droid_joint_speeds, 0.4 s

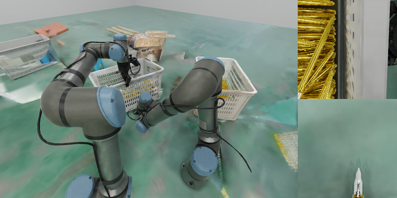R joints -46 -109 -129 -11 79 -157, 511 -41 22, 36 11 -93, -32 95 -1, 9. L joints -101 -108 -72 -95 89 61, 560 27 298, -8 -2 -100, -95 -30 9, 10. Camera -183 33 840, 71 -16 -68, -21 -98 0

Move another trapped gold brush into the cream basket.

[0.05, 0.09, -0.15, 0.04, -0.02, 0.05, 1.00, 0.00, 0.00, 0.00, 0.00, 0.00, 0.00, 1.00]
